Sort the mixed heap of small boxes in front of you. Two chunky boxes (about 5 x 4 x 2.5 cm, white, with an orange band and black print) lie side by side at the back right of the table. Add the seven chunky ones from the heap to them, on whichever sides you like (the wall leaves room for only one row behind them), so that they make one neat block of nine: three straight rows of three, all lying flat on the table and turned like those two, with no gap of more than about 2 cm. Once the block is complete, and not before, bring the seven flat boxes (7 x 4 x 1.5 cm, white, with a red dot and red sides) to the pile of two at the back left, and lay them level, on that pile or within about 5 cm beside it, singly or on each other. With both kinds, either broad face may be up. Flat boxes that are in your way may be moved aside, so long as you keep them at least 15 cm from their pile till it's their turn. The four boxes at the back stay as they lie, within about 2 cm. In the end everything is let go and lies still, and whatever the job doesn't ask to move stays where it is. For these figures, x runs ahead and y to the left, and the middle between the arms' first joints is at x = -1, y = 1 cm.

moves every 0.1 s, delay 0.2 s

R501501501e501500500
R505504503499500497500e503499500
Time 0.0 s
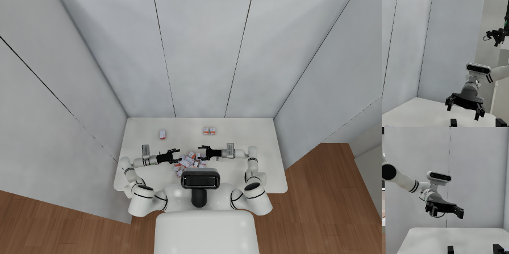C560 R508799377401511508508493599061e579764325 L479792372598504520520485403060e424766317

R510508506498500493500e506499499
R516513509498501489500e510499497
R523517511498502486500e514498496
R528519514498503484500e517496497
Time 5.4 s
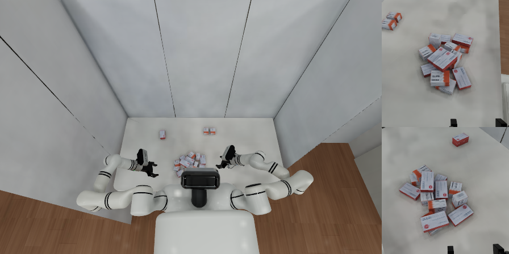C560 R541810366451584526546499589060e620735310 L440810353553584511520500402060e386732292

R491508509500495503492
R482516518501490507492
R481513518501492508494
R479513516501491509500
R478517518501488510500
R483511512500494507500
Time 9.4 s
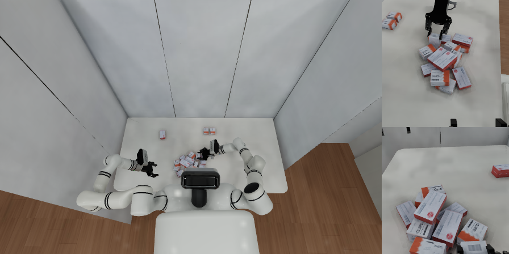C560 R508836386423564506507500600035e579755337 L440810353553584511520500402060e386732292

R500500500500500500487
R500495500
R500491500
R502488500
R503486500
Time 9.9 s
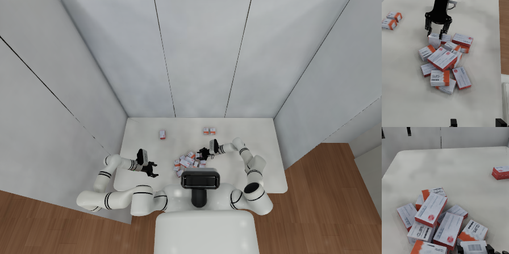C560 R507834386423563505507500600034e580754336 L440810353553584511520500402060e386732292

R504482501
R504479502
R504487501
R504497501
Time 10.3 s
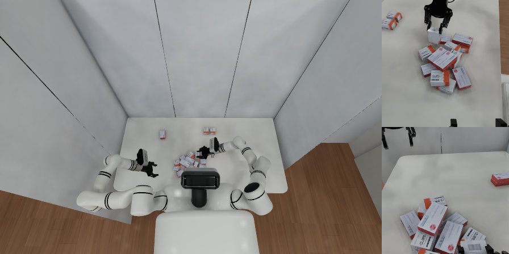C560 R507826386423563505507500600033e586753335 L440810353553584511520500402060e386732292

R503503500
hold
hold
hold
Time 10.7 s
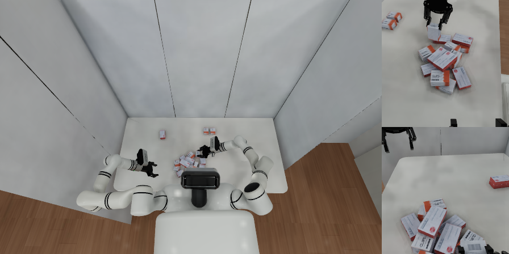C560 R507825386423564506507500600032e588752335 L440810353553584511520500402060e386732292

hold
R505500506505495495490
R511500512509490490490
R514498518511489488490
R514499518511489488490
R514499517512488489490
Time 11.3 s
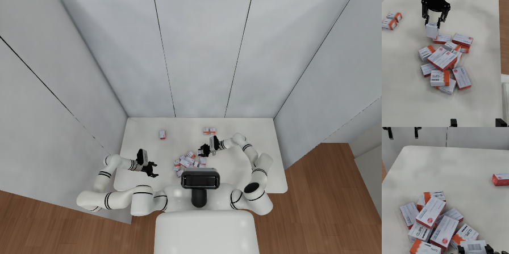C560 R511826390430572504496490599032e586749339 L440810353553584511520500402060e386732292

R514499517512488489490
R515500518511489488490
R515499519511489488490
R515499519511489489490
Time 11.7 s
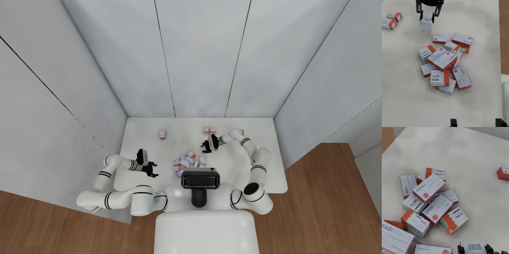C560 R518826397444583506474476593032e584742344 L440810353553584511520500402060e386732292

R516500519511489489490
R516500520512489488490
R515499521512488488490
R515499521512488489490
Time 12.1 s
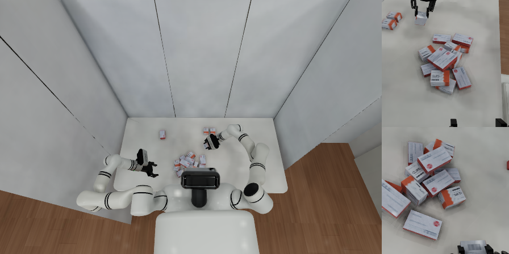C560 R523826403456589511457469585032e582738348 L440810353553584511520500402060e386732292

R516500521511489489490
R516500520511489488490
R514500520512489488490
R513500519512488489490
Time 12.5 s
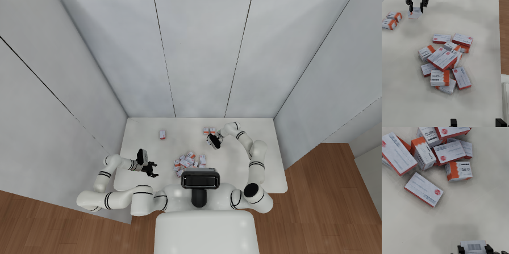C560 R530827411469593518438466571032e580735350 L440810353553584511520500402060e386732292

R515501519512489489490
R515502519511489489490
R514502518511488489490
R513503518512489489490
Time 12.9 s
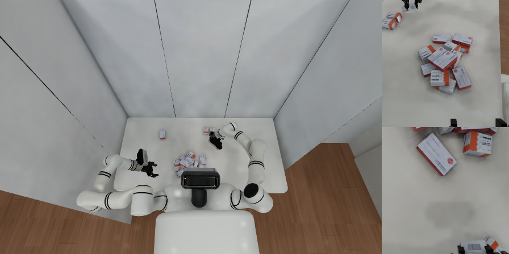C560 R536828418481594529422468554032e579734350 L440810353553584511520500402060e386732292

R512504517512489489490
R514506517511489488490
R513507517511489488490
R511507516511488489490
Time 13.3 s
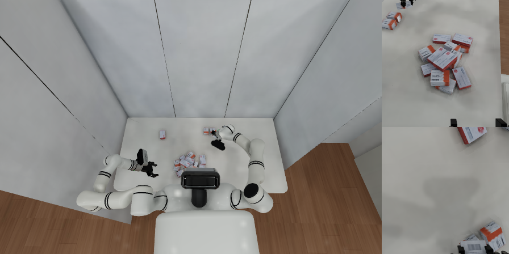C560 R542829425491591541410475535032e579734350 L440810353553584511520500402060e386732292

R511507515511488489490
R511508513510489490490
R508508511508491492490
R507507509507493493490
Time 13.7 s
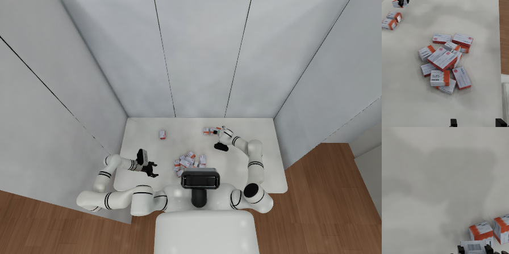C560 R547832431497584554402487516032e578736349 L440810353553584511520500402060e386732292

R504504504504496496490
R503503503503497497490
R504503505504497497490
R505505505504496496490
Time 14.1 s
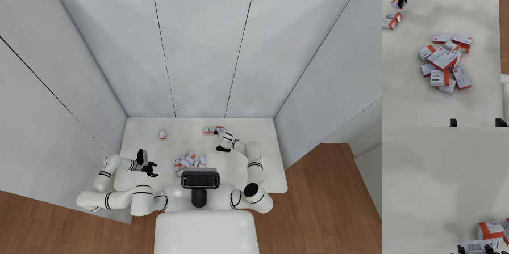C560 R549834434499580559401493509032e578739348 L440810353553584511520500402060e386732292

R505505504503496496490
R504504504504496496490
R503504504503497497490
R502503502
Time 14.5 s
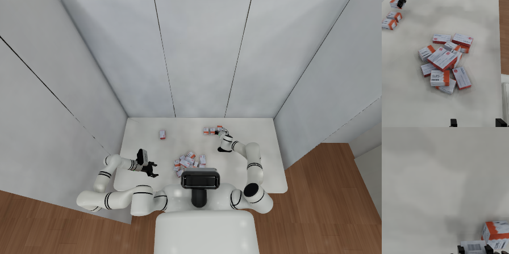C560 R551835436500577564400498503032e577741348 L440810353553584511520500402060e386732292

hold
hold
hold
hold
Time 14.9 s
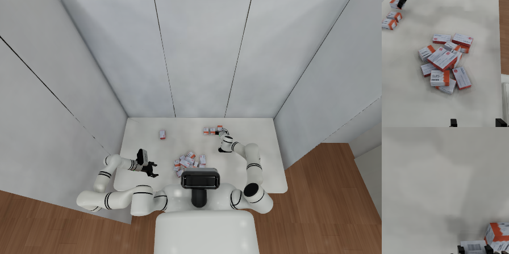C560 R551836436501576564400500502032e576742347 L440810353553584511520500402060e386732292

R500506500
R500511500
R499511498
R499510498
R500509499
R500509498
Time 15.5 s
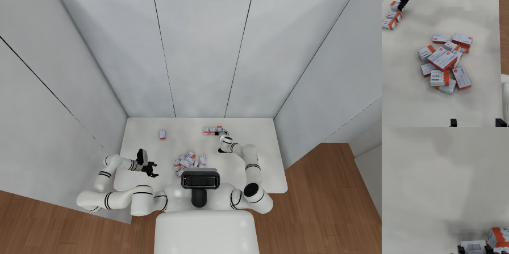C560 R551840437501576565400500501032e573744346 L440810353553584511520500402060e386732292

R499507498
R500507499
R501508499
R499505499
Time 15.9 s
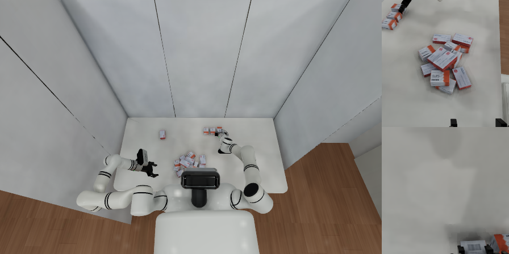C560 R551842437501576565400500501032e571746346 L440810353553584511520500402060e386732292

R498502499
hold
hold
R499501499500500500515
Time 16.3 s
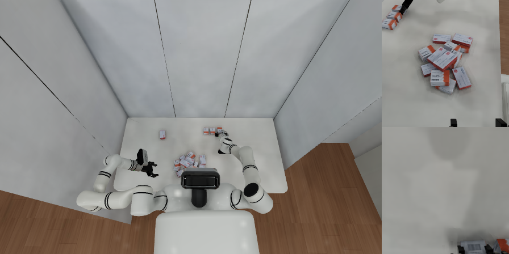C560 R551844436501576565400500502032e570747345 L440810353553584511520500402060e386732292

R499501499500500500515
R500501499500500500512
R501500500
hold
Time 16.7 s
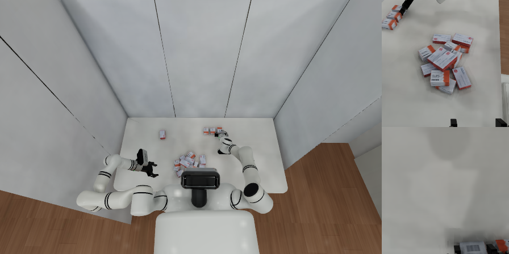C560 R551844436501576565400500501044e570747345 L440810353553584511520500402060e386732292

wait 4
R501497500
R500494500
R501493501
R502493501
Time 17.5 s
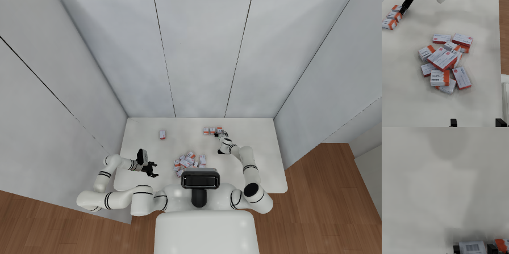C560 R551843436501576565400500501044e571746345 L440810353553584511520500402060e386732292

R501493501
R501493501
R500492501
R500492501
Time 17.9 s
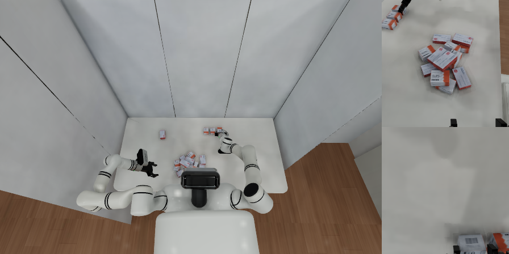C560 R551840436501576564400500501044e574744346 L440810353553584511520500402060e386732292

R501490500499503502500
R500487498498507505500
R499485493496511508500
R499485488494513509500
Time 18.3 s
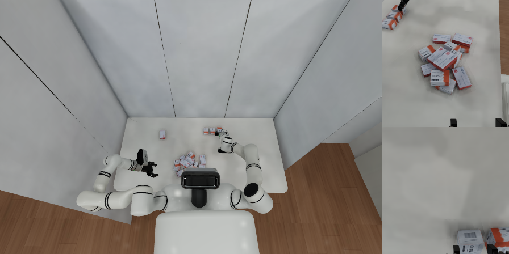C560 R551837435501578563400496506044e577741347 L440810353553584511520500402060e386732292

R500487486493514510500
R499489485494514511500
R499491484494514511500
R501493484493514510500
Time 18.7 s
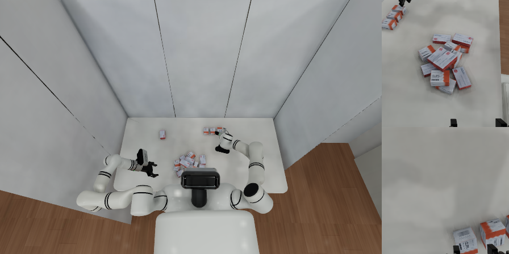C560 R550832429501583556405483526044e581738348 L440810353553584511520500402060e386732292

R500492484493515510500
R499492482493515510500
R499492480493514510500e513501495
R500491479493514510500e515501493
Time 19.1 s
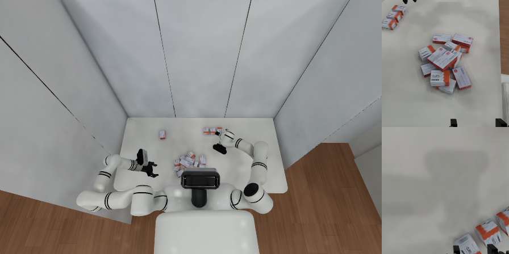C560 R549829422498588548416473547044e586736347 L440810353553584511520500402060e386732292

R499492476493514510500
R499491475494514510500
R499490474494514510500
R500490474493514510500
